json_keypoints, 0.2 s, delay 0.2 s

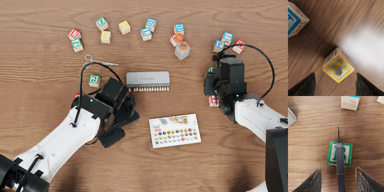R 410 -217 54, 67 -1 -74, -4 -100 -2, 39. L 229 113 62, 6 -8 -99, -84 -54 0, 44. Camera 21 36 910, 35 -2 -93, -1 -100 2
{"right": {"points": [330.1, -216.0, 143.2, 411.2, -187.8, 54.4, 409.1, -246.7, 53.3]}, "left": {"points": [222.2, 123.2, 181.8, 202.3, 96.1, 62.3, 256.0, 130.4, 62.5]}}

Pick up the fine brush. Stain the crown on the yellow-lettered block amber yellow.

{"right": {"points": [325.2, -216.1, 121.0, 404.0, -189.4, 29.6, 402.1, -247.7, 29.6]}, "left": {"points": [221.0, 121.7, 169.3, 199.2, 95.2, 50.0, 252.2, 130.2, 49.5]}}
